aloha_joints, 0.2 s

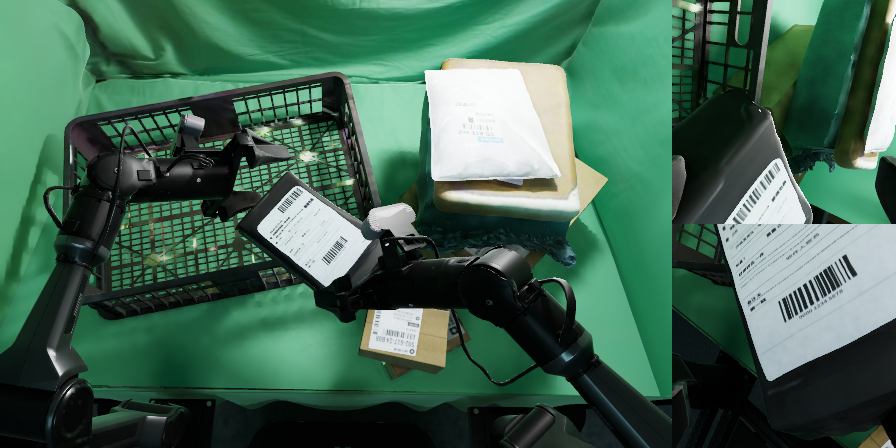R joints 40 72 -67 31 55 7, 186 -15 272, 15 67 -73, 43 -70 -56, 100. L joints -6 83 -78 -51 63 -19, 346 118 293, 36 -75 -55, 27 -48 83, 100. Camera 13 -10 886, 40 3 -92, 4 -100 -2
[-0.099, 1.444, -1.364, -0.891, 1.094, -0.325, 1.00, 0.691, 1.254, -1.172, 0.535, 0.965, 0.123, 1.00]

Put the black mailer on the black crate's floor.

[-0.019, 1.464, -1.396, -0.897, 1.115, -0.367, 1.00, 0.646, 1.491, -1.433, 0.510, 0.948, 0.129, 1.00]
